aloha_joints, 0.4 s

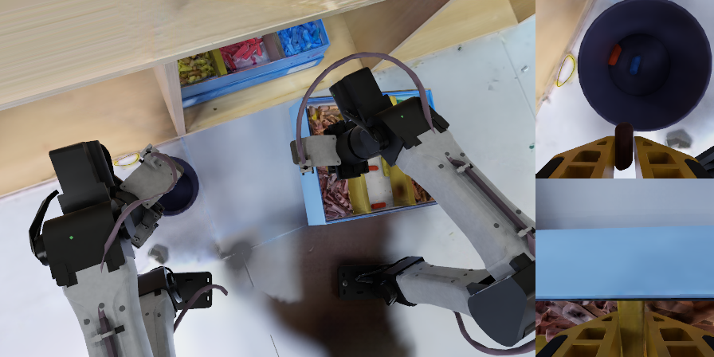R joints 26 93 67 -63 -4 -73, 251 -92 101, -2 8 -100, 99 16 -1, 12. L joints 18 56 47 -71 12 56, 168 251 136, 23 -13 -96, -62 -78 -4, 10. Camera 129 157 794, 11 -18 -98, -2 -98 18
[0.313, 0.976, 0.823, -1.242, 0.207, 0.983, 0.11, 0.447, 1.626, 1.176, -1.106, -0.078, -1.271, 0.13]

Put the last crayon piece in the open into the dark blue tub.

[-0.098, 1.176, 0.902, -1.171, 0.011, 0.601, 0.00, 0.447, 1.626, 1.176, -1.106, -0.078, -1.270, 0.00]
